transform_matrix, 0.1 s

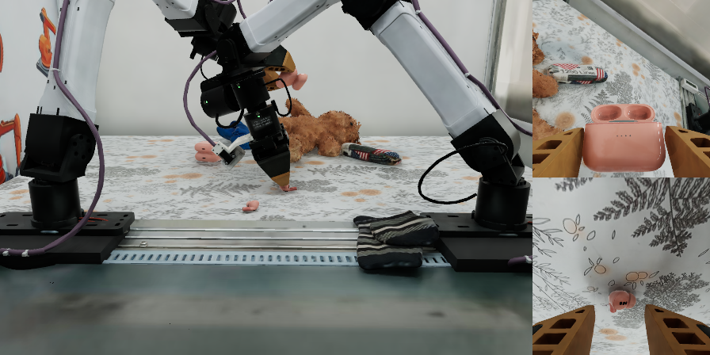R 225 -13 28, 0 -34 -94, 100 1 0, 37. L 387 -16 202, 6 -92 -39, -83 -26 50, 60. Camera -617 -5 263, 96 3 -27, 3 -100 0
right matrix: -0.015 1.000 0.001 0.225 0.939 0.015 -0.343 -0.013 -0.342 -0.004 -0.940 0.028; gripper: 0.037
left matrix: 0.561 -0.825 0.060 0.387 -0.289 -0.264 -0.920 -0.016 0.775 0.499 -0.387 0.202; gripper: 0.060

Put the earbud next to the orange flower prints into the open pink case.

right matrix: -0.009 1.000 0.011 0.227 0.943 0.013 -0.332 -0.012 -0.332 0.007 -0.943 0.014
left matrix: 0.561 -0.826 0.061 0.387 -0.287 -0.263 -0.921 -0.016 0.776 0.499 -0.384 0.202; gripper: 0.050
